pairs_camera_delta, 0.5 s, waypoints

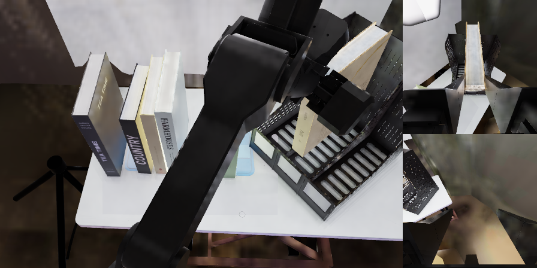R 516 265 342, 45 -18 87, 82 47 -33, 86. L 180 -81 517, 62 -6 78, 63 64 -45, 27. Camera 736, -3 -55 -84

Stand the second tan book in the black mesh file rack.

R: position x=+0 y=+0 z=+0 rotation rx=+0.1 ry=+0.1 rz=+0.0 grip=+1 | L: position x=+25 y=-7 z=+14 rotation rx=+0.9 ry=+0.6 rz=+0.4 grip=-27
